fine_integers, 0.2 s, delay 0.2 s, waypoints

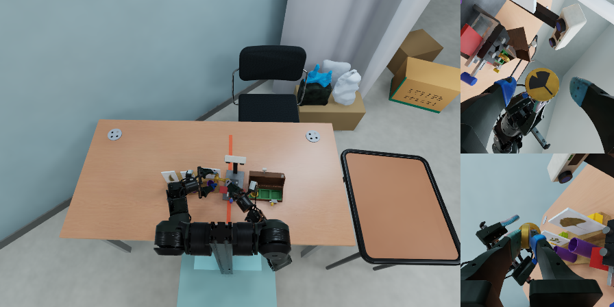R 311 -8 197, 80 60 5, 26 -27 -92, 8. L 334 55 190, 45 -84 -30, 52 -3 85, 63. Camera -179 -37 1311, 50 2 -87, 1 -100 -1
31117,-820,19674,-15556,4322,-10389,810,33422,5495,18957,16681,8599,168,6303

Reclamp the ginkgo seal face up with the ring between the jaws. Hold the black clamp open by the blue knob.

31100,-794,19671,-15609,4250,-10311,0,33572,5147,18735,16807,8576,225,2332
